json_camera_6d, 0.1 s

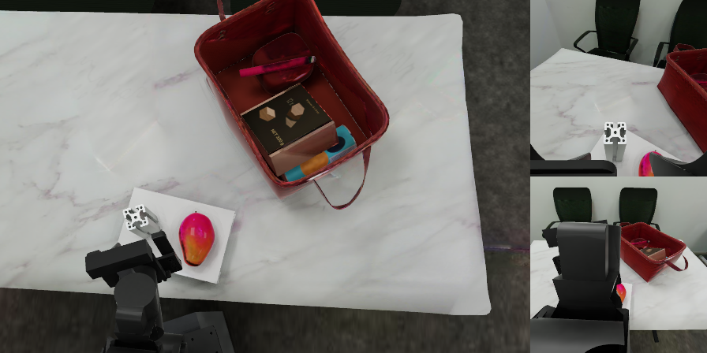R -215 116 991, -24 -75 62, 96 -29 2, 74. Camera 1207, 0 -23 -97
{"arm": {"position": [-0.215, 0.116, 0.991], "rotation": [-0.163, -0.600, -0.783, 0.958, -0.286, 0.020], "gripper": 0.074}}

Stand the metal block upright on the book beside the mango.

{"arm": {"position": [-0.218, 0.129, 0.997], "rotation": [-0.152, -0.656, -0.739, 0.956, -0.288, 0.058], "gripper": 0.074}}
